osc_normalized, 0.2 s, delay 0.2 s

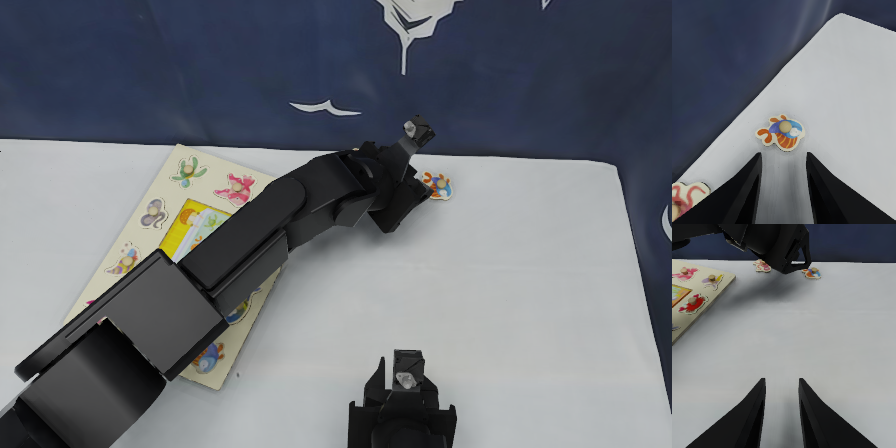R 276 -81 80, 86 -1 -50, -1 -100 0, 25. L 534 -116 47, 44 -65 -62, -82 -57 1, 34. Camera 96 -21 747, 47 1 -88, 3 -100 0

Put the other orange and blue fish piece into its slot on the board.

[0.000, 0.000, 0.000, 0.000, 0.000, 0.000, 0.49, 0.053, -0.087, -0.034, -0.002, 0.001, -0.003, 0.30]
